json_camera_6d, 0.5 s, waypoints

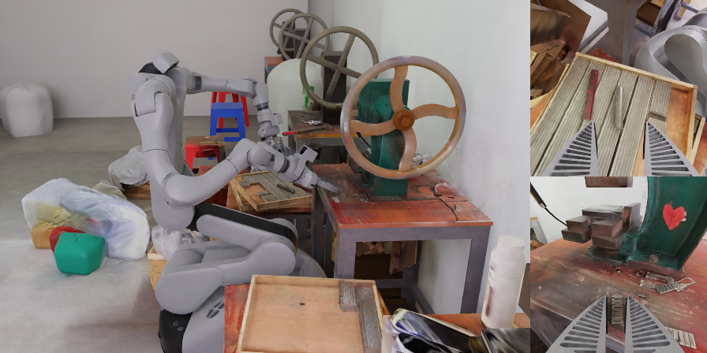R 251 43 1878, 78 34 53, 44 31 -84, 27. L 59 -81 2381, 27 96 0, -77 22 -60, 71. Camera 915, 0 -94 -34
{"right": {"position": [0.251, 0.043, 1.878], "rotation": [0.450, -0.888, -0.095, 0.440, 0.313, -0.841], "gripper": 0.027}, "left": {"position": [0.059, -0.081, 2.381], "rotation": [0.577, -0.162, -0.800, -0.771, 0.216, -0.599], "gripper": 0.071}}

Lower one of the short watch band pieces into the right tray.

{"right": {"position": [0.251, 0.042, 1.879], "rotation": [0.449, -0.888, -0.096, 0.441, 0.314, -0.841], "gripper": 0.014}, "left": {"position": [0.059, -0.081, 2.381], "rotation": [0.577, -0.161, -0.801, -0.771, 0.216, -0.599], "gripper": 0.072}}
